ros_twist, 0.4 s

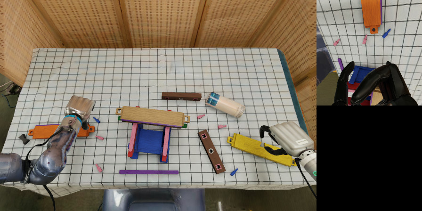R 330 -394 202, -9 49 -87, 98 20 1, 29, tips -22 99 109, -40 124 135, -40 85 90, -52 87 72, -66 87 59. L 424 247 165, -15 -17 -97, 99 -5 -15, 71, tips 21 85 124, 38 143 139, 33 85 81, 45 87 64, 61 89 53. Camera 204 -32 850, 37 1 -93, 1 -100 -1

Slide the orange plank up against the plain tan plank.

right_twist: {linear: {x: 0.000, y: 0.000, z: 0.000}, angular: {x: 0.00, y: 0.00, z: 0.00}}
right_gripper: {position: 0.034}
right_thumb: {thumb_x: 0.000, thumb_y: 0.000, thumb_z: 0.000}
right_index: {index_x: 0.000, index_y: 0.000, index_z: 0.000}
right_middle: {middle_x: 0.000, middle_y: 0.000, middle_z: 0.000}
right_ring: {ring_x: 0.000, ring_y: 0.000, ring_z: 0.000}
right_little: {little_x: 0.000, little_y: 0.000, little_z: 0.000}
left_twist: {linear: {x: -0.009, y: 0.107, z: -0.046}, angular: {x: 0.01, y: -0.01, z: 0.05}}
left_gripper: {position: 0.077}
left_thumb: {thumb_x: 0.000, thumb_y: 0.000, thumb_z: 0.000}
left_index: {index_x: 0.000, index_y: 0.000, index_z: 0.000}
left_middle: {middle_x: 0.000, middle_y: 0.000, middle_z: 0.000}
left_ring: {ring_x: 0.000, ring_y: 0.000, ring_z: 0.000}
left_little: {little_x: 0.000, little_y: 0.000, little_z: 0.000}
